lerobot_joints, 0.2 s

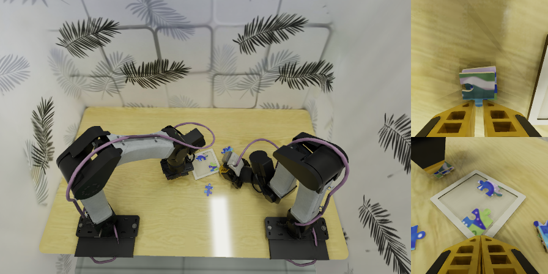R joints 36 105 8 66 -26 -15, 206 -72 15, 37 80 -48, 91 -42 0, 0. L joints -50 103 59 -48 0 -70, 182 90 19, -2 4 -100, 34 -94 -5, 7. Camera -123 -16 866, 48 1 -88, 1 -100 0
{"right_j1.pos": 35.9, "right_j2.pos": 105.3, "right_j3.pos": 7.8, "right_j4.pos": 65.6, "right_j5.pos": -25.5, "right_j6.pos": -14.9, "right_grip.pos": 0, "left_j1.pos": -50.5, "left_j2.pos": 103.2, "left_j3.pos": 58.7, "left_j4.pos": -48.0, "left_j5.pos": -0.4, "left_j6.pos": -70.3, "left_grip.pos": 7}

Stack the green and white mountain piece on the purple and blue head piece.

{"right_j1.pos": 35.9, "right_j2.pos": 105.6, "right_j3.pos": 7.1, "right_j4.pos": 61.8, "right_j5.pos": -24.7, "right_j6.pos": -15.2, "right_grip.pos": 0, "left_j1.pos": -50.4, "left_j2.pos": 102.2, "left_j3.pos": 58.4, "left_j4.pos": -47.8, "left_j5.pos": -0.5, "left_j6.pos": -70.3, "left_grip.pos": 3}
